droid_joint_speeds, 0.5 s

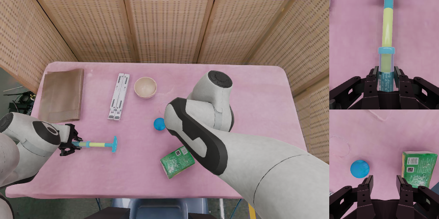R joints 15 5 3 -134 20 134 17, 458 -64 165, -13 22 -97, -86 -50 0, 42. L joints 0 13 23 -148 -38 149 98, 378 396 48, 1 -25 -97, -100 -7 1, 27. Camera 243 -2 879, 37 1 -93, 6 -100 2

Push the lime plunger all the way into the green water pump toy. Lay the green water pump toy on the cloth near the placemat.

[0.00, 0.00, 0.00, 0.00, 0.00, 0.00, 0.00, 0.50, 0.05, 0.11, -0.07, 0.04, -0.12, 0.03, 0.10, 0.39]
